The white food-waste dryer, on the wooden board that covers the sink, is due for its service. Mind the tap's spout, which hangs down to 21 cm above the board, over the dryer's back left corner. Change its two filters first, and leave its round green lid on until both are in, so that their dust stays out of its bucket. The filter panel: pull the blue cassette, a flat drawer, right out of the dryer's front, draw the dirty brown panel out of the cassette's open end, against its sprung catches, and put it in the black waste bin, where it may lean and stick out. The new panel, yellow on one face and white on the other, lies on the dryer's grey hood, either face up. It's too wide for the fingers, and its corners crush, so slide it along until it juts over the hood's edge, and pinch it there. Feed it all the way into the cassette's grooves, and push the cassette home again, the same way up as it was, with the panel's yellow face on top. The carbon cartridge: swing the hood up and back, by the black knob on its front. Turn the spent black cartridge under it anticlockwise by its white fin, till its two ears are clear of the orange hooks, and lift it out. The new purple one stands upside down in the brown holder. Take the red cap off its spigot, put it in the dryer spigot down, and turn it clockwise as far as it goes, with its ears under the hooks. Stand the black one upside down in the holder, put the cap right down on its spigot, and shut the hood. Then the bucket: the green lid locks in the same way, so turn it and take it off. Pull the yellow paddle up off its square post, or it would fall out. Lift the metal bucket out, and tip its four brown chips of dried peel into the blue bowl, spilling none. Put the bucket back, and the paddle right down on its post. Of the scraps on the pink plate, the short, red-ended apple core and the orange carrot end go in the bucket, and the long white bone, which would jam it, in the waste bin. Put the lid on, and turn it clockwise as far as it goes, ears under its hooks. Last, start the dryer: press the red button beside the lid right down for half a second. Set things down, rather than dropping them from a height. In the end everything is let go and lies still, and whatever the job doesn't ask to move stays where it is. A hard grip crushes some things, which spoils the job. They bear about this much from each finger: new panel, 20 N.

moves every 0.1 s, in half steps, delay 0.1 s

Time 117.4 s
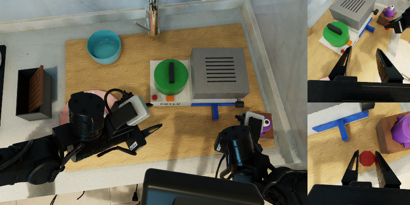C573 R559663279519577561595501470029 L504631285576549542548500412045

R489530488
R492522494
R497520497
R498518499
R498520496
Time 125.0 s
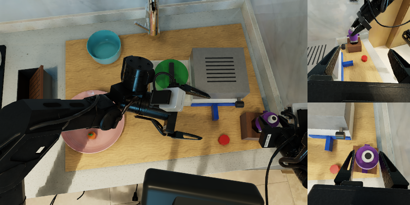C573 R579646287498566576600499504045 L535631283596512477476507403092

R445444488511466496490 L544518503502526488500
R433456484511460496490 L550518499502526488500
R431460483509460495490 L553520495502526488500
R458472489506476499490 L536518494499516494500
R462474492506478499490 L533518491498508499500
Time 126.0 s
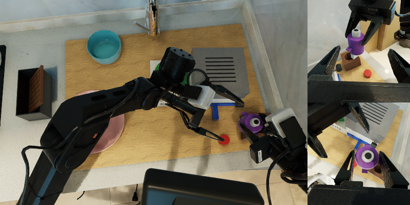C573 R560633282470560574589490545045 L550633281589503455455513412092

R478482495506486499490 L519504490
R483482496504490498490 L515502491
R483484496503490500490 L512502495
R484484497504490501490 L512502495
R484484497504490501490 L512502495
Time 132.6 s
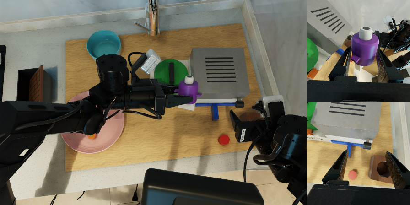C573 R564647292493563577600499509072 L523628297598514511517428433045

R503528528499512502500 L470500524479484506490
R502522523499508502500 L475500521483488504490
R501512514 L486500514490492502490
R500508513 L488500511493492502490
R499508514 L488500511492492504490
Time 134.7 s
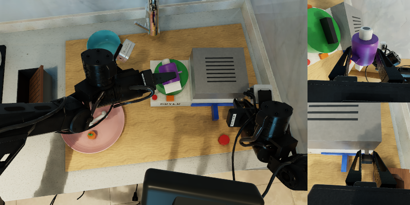C573 R564655301499563577600501500020 L514630309589527537535408483045

R500502497500500500481 L505508507475476490490
R498502499500500500481 L504506508476476488490
R498502496 L505506507477474487490
L503504505476474485490
L502504504477476484490
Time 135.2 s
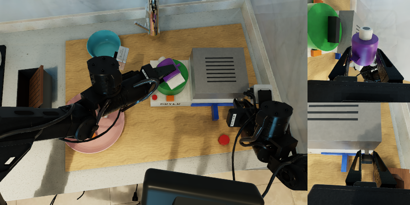C573 R564655301499563578600501500020 L514630313581528552526404511045

L501504506479476485490
R500492500 L500504503480476484490
R499482502503500500490 L500502503478476482490
R499466504506500499490 L499502502480476481490
R499450507508500499490 L499502502480476481490
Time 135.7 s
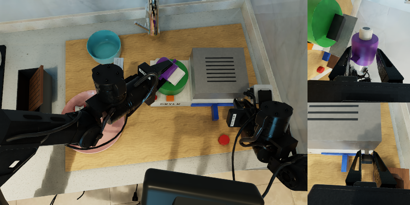C573 R564654301500563578600501500020 L513631315571527565505406534045

R500434516512500502490 L497500500481476479490
R501424524514500501490 L494500501481476479490
R501418534516500500490 L494500501484478479490
R501414542517500501490 L496500499485478480490
R501432537514500501490 L498502496490486487490
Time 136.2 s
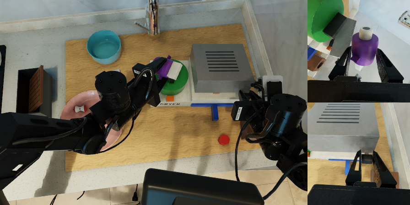C573 R564642304500559581600500500020 L511629317560526575478414547045

R500436547517500501490 L499504494490488487490
R503436554517500501490 L494502498487482481490
R502440551517502501490 L495502496489486486490
R501450555514502501490 L495502496491486485490
R502452564517500501490 L494500498490482481490
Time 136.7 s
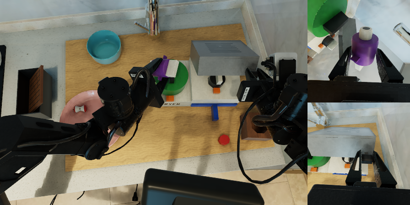C573 R564628314500549587600500500020 L510629317553525581460423550045

R503460559514500501490 L497502495490486484490
R502468561514500501490 L495502493490486484490
R503468569517500501490 L491500495489482478490
R503478557514500501490 L495500496493486484490
R503484559513500500490 L495504493491486485490
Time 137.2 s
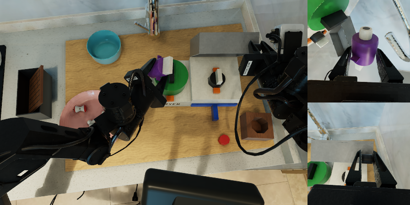C573 R564620327500538592600500500020 L507628316544524586440436548045

R502486567513502500490 L491502492489482478490
R504490552510502500490 L495502493493488484490
R504496545510500500490 L495502493494488485490
R504498545510500500490 L492504494491484482490
R503500547508500499490 L494502492493486484490
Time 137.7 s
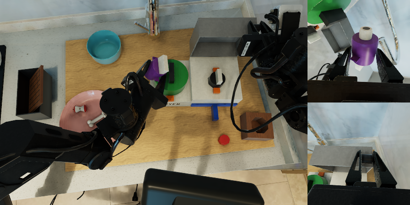C573 R564617340500529596600501500020 L504628316535524591423452542045

R503500528 L498504493496494492490
R504500524504500501490 L497504495495494491490
R505500522 L495504493495490488490
R504502524504500501490 L495502493495490488490
R504500521 L498502493496492489490
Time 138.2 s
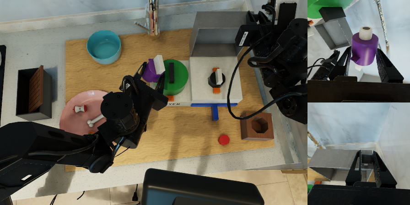C573 R563617346500526596600501500020 L503628315530524592416461537045

R504502517503502500490 L497502495496494492490
R504500517504502501490 L495502493496490486490
R503500518 L491504492494486482490
R503504518503500500490 L493504489494486482490
R505502512 L496504492498492490490
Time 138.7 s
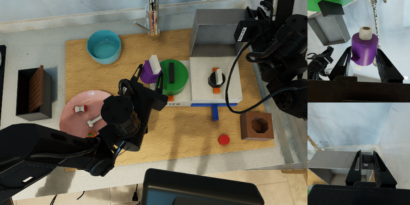C573 R563618350500524597600501500020 L501627314523524594407475529045

R505500507 L502504494
R505500504 L503504497
R505500504 L503506497
R505500504 L503504497
R503500503 L503504497
R503500503 L501504498
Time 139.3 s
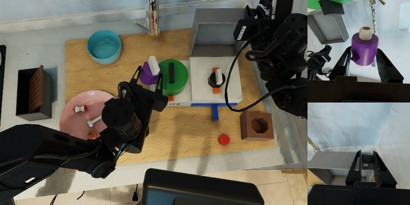C573 R563618350500524597600501500020 L501628314522523595407476528045

hold
hold
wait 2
R503500500500500500540
R503500500500500500540
R502500501500500500540
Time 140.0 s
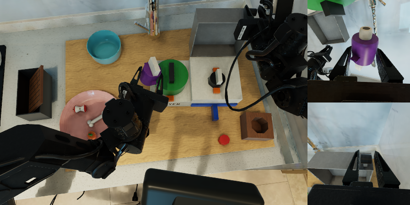C573 R564618350500524597600501499037 L501628313522523595407476528045

R496498499500500500528
R496498499500500500514
R497496500500498500506
hold
hold
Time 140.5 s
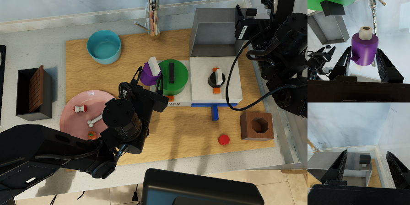C573 R564618351500524597600501499075 L501628313522523595407476528045

hold
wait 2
R498496470
R497492443498500499500
R489508431494500498500
R481524435490500500500
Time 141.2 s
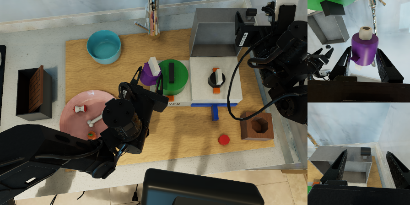C573 R564617344500525597600501500075 L501628313522523595407476528045

R475544438486498499500
R473554442483498499500
R474550443483500499500
R474544443484500500500
R474542443486500501500
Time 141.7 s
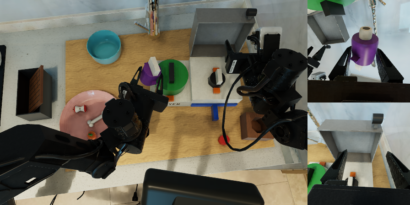C573 R558629329500538593600500500075 L501628313522523595407476528045

R474546443484500500500
R474548443484500500500
R476546444484500500500
R485528465490500500500
R486528473493500499500
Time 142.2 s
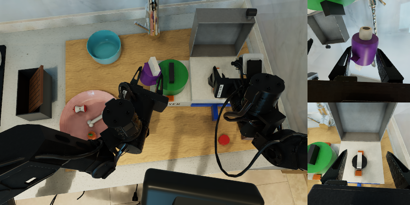C573 R552638318500548588600500500075 L501628313522523595407476528045

R487532474493500499500
R485536475490500500500
R492530494493500499500
R497522510
R500518516
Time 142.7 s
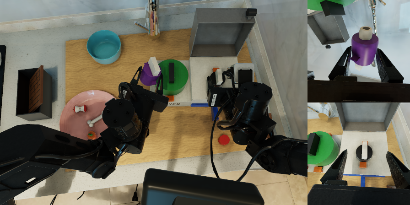C573 R550644314500552585600500500075 L501628313522523595407476528045

R502514517
R501510514
R501510514
R501512514
R503512513
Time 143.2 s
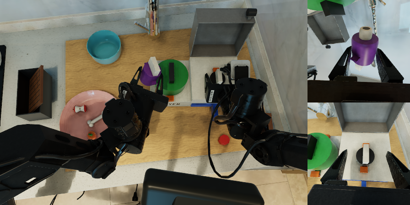C573 R549646317500552585600500500075 L501628313522523595407476528045

R502508507
R502504501
hold
hold
R501508506500502500460
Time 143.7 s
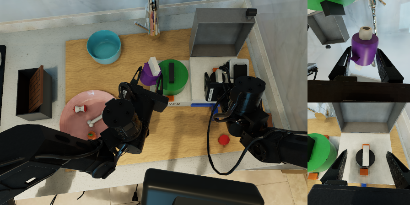C573 R550648318500552585600500500075 L501628313522523595407476528045

R501516508503504500460
R502514507501502498460
R502508501500500500460
R503502500500502500471
R503500500500502500489
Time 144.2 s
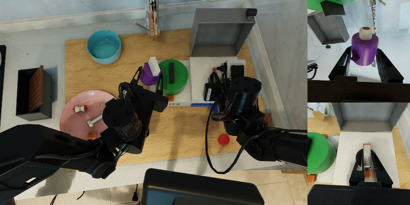C573 R549650319500552585600500499012 L501628313522523595407476528045

R502500501500500500489
R502500501500500500489
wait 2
R500500500500486500490
R500500500501470498490
R501498498501462498490
R501500498500462500490
R501500498500464500490
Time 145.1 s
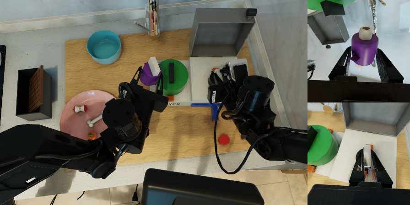C573 R549650320483552584598499520012 L501628313522523595407476528045

R500498500500464500490
R500498500500464500490
R500498500498464499490
R502498501498464499490
R502498501500464500490
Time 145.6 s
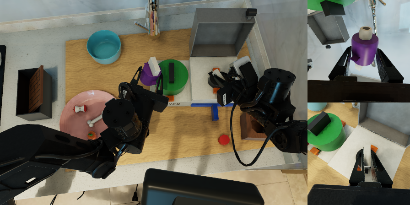C573 R548650319457552574586499551012 L501628313522523595407476528045

R499480504500478500490
R498462509
R498442506
R499430504
R497422497506502502490
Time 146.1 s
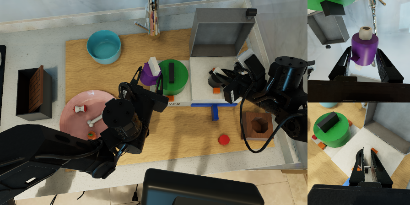C573 R549644319448554566578500562012 L501628313522523595407476528045

R495422491503504503490
R477442471502514507490
R463464457501526511490
R451490439498526509490
R450504435496524505490
